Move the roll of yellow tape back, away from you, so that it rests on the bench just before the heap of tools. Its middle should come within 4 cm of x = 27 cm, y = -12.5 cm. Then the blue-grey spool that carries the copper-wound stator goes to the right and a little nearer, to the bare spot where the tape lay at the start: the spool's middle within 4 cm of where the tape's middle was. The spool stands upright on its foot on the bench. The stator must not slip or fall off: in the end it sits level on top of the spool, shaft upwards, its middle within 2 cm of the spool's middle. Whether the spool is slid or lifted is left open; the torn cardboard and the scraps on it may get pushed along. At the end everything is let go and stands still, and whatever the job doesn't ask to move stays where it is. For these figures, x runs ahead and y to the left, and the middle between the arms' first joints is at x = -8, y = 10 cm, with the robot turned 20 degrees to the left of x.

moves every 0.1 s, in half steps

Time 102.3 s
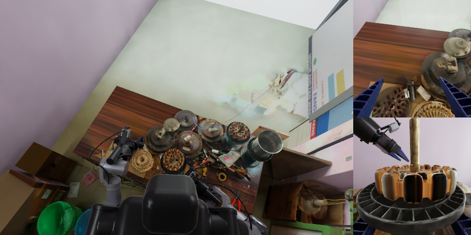C564 R501779306424487564565500576103e590745220 L442765345515559580598502481103e427760239

R482484512
R480476514
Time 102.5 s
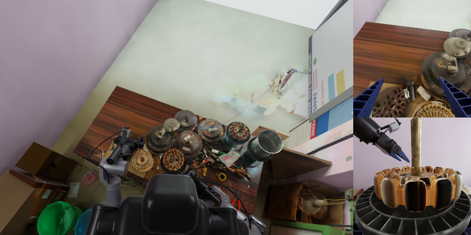C564 R499778307424487564565500576103e589745220 L442765345515559580598502481103e427760239

R488482513
R495490507
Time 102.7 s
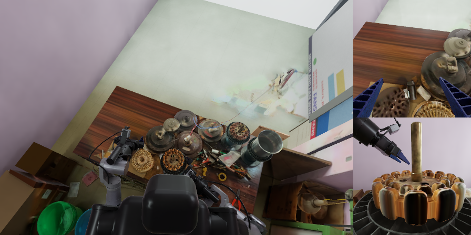C564 R498776308424487564564500576103e589745221 L442765345515559580598502481103e427760239

R498496502
hold
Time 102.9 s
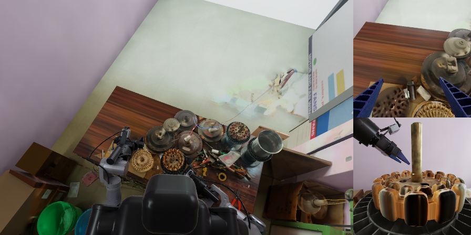C564 R498776308424487564564500577103e589745221 L442765345515559580598502481103e427760239

hold
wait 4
R500500500500502500495
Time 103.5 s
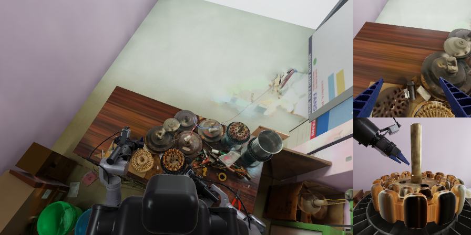C564 R498776308425486564565500576102e589745220 L442765345515559580598502481103e427760239

R500500500500502500495
R500498500500500500495
